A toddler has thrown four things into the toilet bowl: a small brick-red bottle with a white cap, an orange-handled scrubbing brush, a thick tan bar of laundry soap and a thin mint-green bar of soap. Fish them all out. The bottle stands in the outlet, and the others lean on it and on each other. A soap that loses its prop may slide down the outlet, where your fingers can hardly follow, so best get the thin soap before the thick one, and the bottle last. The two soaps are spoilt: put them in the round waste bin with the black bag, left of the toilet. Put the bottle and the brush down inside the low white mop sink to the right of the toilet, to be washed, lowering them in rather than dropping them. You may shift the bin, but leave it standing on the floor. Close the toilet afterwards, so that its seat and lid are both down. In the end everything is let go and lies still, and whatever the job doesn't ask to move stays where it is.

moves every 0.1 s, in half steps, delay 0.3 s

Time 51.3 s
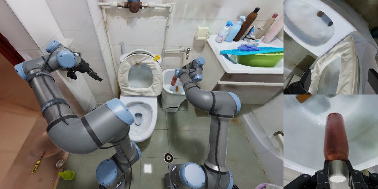C552 R590719484463585538431501428027 L430648402550585518442517580087

R497582512 L593438604527544488500
R499548506 L594442602525544488500
R500538502 L592444602525544490500
R500530500 L577480583517530493500
R500532500 L561516563508514497500
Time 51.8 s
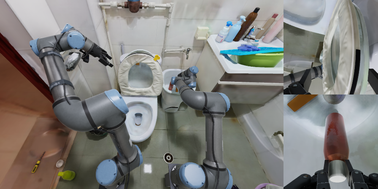C552 R589744489463585538431501428027 L451634426563576514476502597087

R500524500 L532528529
R500514500 L513512513
R500504500 L498502500
R500504498
R500506498
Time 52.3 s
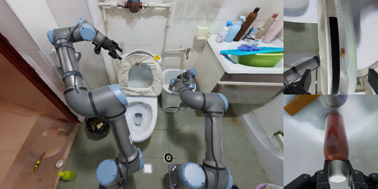C552 R588750489463585538431501428027 L466632441568572510492494600087

R500506498
R500504500
R500504498
R500504498
R502506498
R502504500
R502504500
R500504498
R500506498
R500506498
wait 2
R502504498498502500521 L516514503
R502504498498502500521 L530528507
R500502498500500500521 L538534507
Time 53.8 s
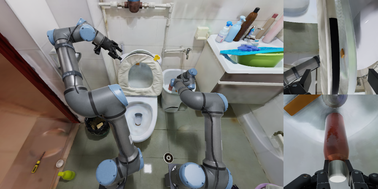C552 R588750489463585538431501428027 L465632441568572510492494600087

R500500500500500500513 L534530505
R509482491 L530528505
R518462481 L530528505
R522442474 L528526500
R522438474 L528526496
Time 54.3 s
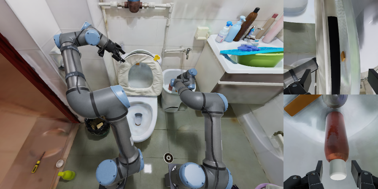C552 R589750489463585538430501428048 L471638442568572510492494600087

R521418466 L519516471508502499500
R522398460 L508506453514502497500
R520380452 L499500422523504494500
R520376452 L498500411525504492500
R521380444 L496510383531508493500
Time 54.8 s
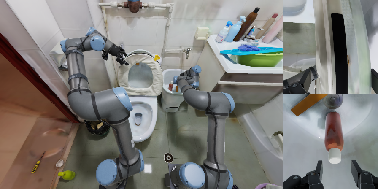C552 R593736483463585537430501429048 L476643440569572511493491599087

R522384436 L495518369535508493500
R523398418 L494532355541510491500
R526406406 L494538357541508491500
R527422394 L492552361541510491500
R526430390 L492558365541510493500
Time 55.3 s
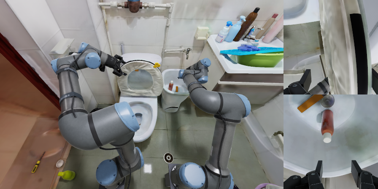C552 R597709471463585537430501429048 L475646415573564523497469595087

R522448408 L491570371543512494500
R518460427 L489576375543510496500
R509480463 L486586382541510495500
R504492480 L484590386541510495500
L485600394540512497500
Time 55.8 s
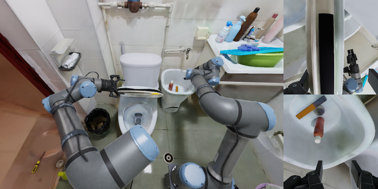C552 R602692449463585538430501429048 L473659383579550536501440580087

L485608398540512499500
L488618411538512501500
L487622417538512501500
L488628429538514503500
L488634435538512505500
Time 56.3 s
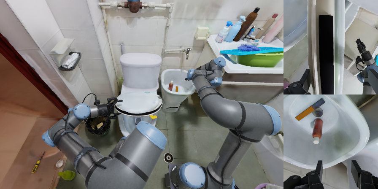C552 R603690446463585537430501429048 L470682358583535542506418556087

L488636449538512505500
L490636457536510505500
L490616471532510505500
L494598479526506504500
L497570490518504504500
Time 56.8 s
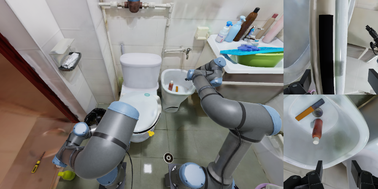C552 R603690445463585537430501429048 L467712343587526543514405529087

L499556494514502503500
L500540496508502501500
L500536498506502501500
L500520498
L500508500
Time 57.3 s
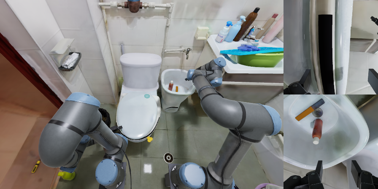C552 R603690445463585537430501429048 L466731339588522543518402511087

hold
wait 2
L487496491
L474492480
L461484469
L459478468
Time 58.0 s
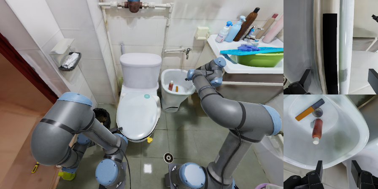C552 R603690445463585537430501429048 L466734339588521543519402509087

L449462464
L443450457
L447450459
L457458466
L475478482
